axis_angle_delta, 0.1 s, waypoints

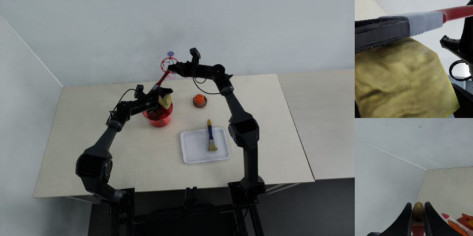R 530 20 349, 41 88 -23, 34 -38 -86, 12. L 413 53 283, 51 -76 -39, 12 -39 91, 85. Camera -118 12 1071, 47 -1 -88, -5 -100 -2

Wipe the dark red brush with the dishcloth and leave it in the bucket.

right position: -0.9 0.3 -0.7; rotation: -0.15 0.13 0.98 4.2; gripper: 1.0
left position: -0.4 0.3 -0.3; rotation: 0.60 -0.38 0.70 1.6; gripper: 7.0
